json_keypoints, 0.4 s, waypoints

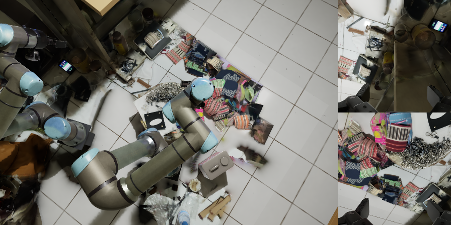R 382 -327 386, 40 7 -91, -14 99 1, 88. L 381 355 432, 49 -2 -87, 2 100 -2, 88. Camera -5 -314 1349, 22 7 -97, 30 -95 0
{"right": {"points": [334.3, -334.7, 495.2, 390.0, -380.0, 385.1, 374.8, -273.5, 386.0]}, "left": {"points": [321.8, 357.6, 536.8, 381.5, 408.6, 431.3, 379.7, 301.1, 433.1]}}

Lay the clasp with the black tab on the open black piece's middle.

{"right": {"points": [346.1, -225.0, 392.5, 390.7, -260.0, 273.8, 327.7, -172.8, 273.2]}}
